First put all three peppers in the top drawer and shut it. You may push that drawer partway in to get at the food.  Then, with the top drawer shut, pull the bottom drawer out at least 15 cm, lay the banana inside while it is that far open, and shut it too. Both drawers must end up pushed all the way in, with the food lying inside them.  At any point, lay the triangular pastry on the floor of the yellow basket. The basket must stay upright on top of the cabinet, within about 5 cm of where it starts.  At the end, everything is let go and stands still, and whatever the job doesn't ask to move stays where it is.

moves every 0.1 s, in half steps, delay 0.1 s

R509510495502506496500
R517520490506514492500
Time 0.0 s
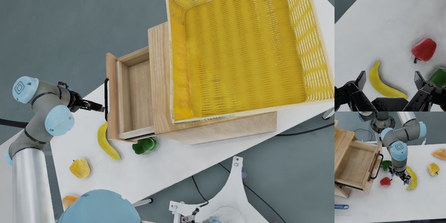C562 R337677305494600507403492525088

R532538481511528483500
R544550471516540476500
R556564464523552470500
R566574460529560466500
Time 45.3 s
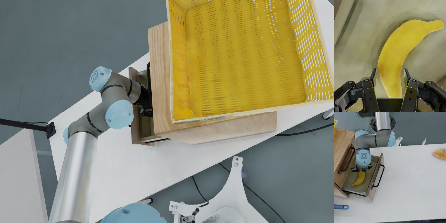C562 R408699304530595492426518435052

R444378505511514485500
R429360504516520476500
R407358501523526470460
R389358498526532468460
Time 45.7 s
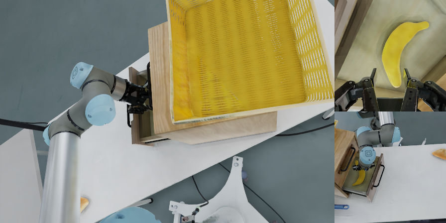C562 R402686305535593494424524440052

R366396495531534465460
R348434492534536464490
R331498489537536461462
R321548489540538460477
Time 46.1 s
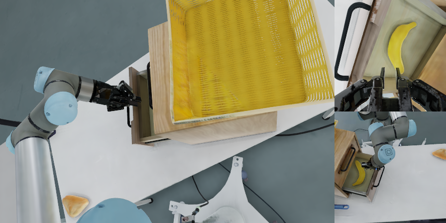C562 R387672304548588499421542454017

R341588491542536461488
R365614492542534461488
R419616497540530465500
R465610501537528468500
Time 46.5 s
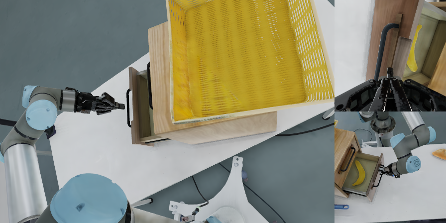C562 R368681303562579504424560475000

R511582505529520477500
R543556507519514484500
R581534509511508489500
R609518514507504494500
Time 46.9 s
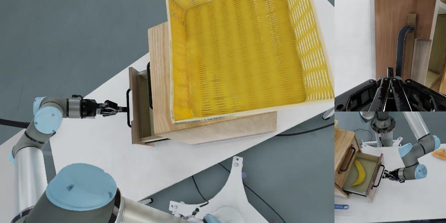C562 R366691303570571508430571490000

R640508518
R658500519
R671498520
R677498521
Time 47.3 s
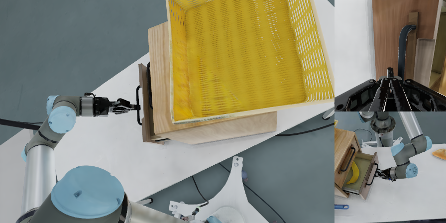C562 R381693305572569508431572492000

R675498522
R669498520
R638498516
R609498512
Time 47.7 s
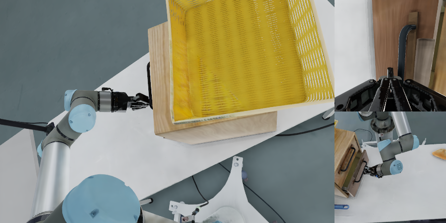C562 R401693308572569508431572492000

R572498508
R543498505
R525498502
R513498501
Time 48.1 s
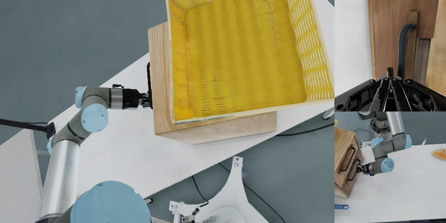C562 R411693309572569508431572492000

R511496500
R506496500
R504496502
R504496502
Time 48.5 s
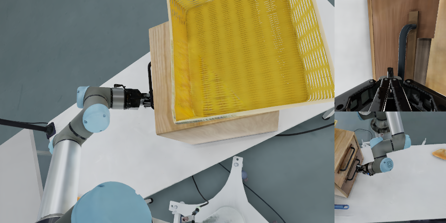C562 R412693309572569508431572492000

R502496501
R478490495499498502500
R454484490497496503500
R410482466490492509500
R372482443485486515500
R341488413481480520540
R324492391478476523540
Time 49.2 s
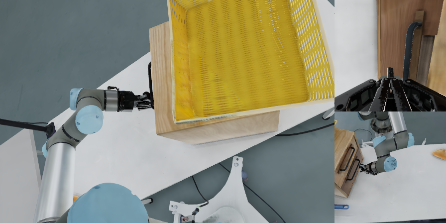C562 R404692306569572508429570488000

R314498374476474527540
R310502362474472526540
R311504356474472526540
R310506351476470527540
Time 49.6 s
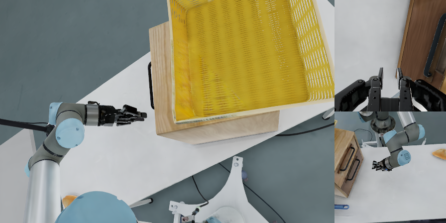C562 R383691292561579507425560474035

R311506349476470527540
R311508349478470528540
R309508348478468528537
R309508348480468528523
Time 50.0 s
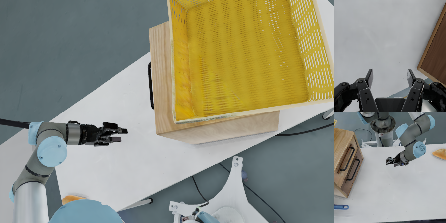C562 R360692275551586506423548459071

R310510347480466528510
R312510347482466529508
R312510347482466529500
R312512347482466529500
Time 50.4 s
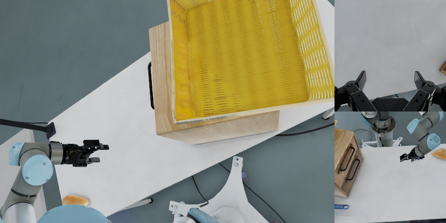C562 R338693257539592505424535445088

R310512347483466530500
R310514347484464528500
R310516347486464529500
R311516345488464530500
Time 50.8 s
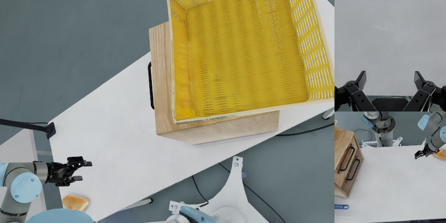C562 R315695240527596503429522433088

R311520345488464530500
R311522345490464530500
R320534353492462531500
R330546361492462529500
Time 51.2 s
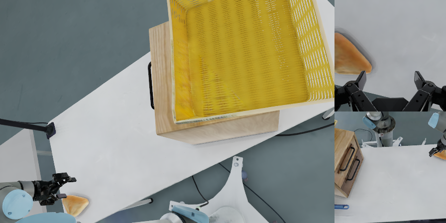C562 R293697222514599502438511422088

R366556389494468526500
R399562415496474520500
R437550444497482514500
R462536465499490508500
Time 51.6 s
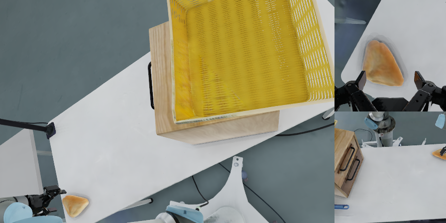C562 R276703209503600501449502414088

R482524480498494504500
R490514487
R495508491
R497506492
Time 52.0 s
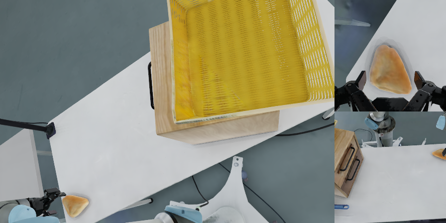C562 R273706206500600501452501412088

R498504495
R500502496
hold
hold
